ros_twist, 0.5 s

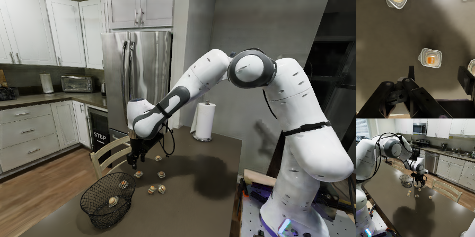R 651 72 84, 1 -2 -100, -5 100 -3, 63. Camera 226 562 575, 39 -86 -34, -90 -44 8

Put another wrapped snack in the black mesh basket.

twist: {linear: {x: 0.000, y: -0.001, z: -0.001}, angular: {x: 0.01, y: 0.00, z: -0.01}}
gripper: {position: 0.062}
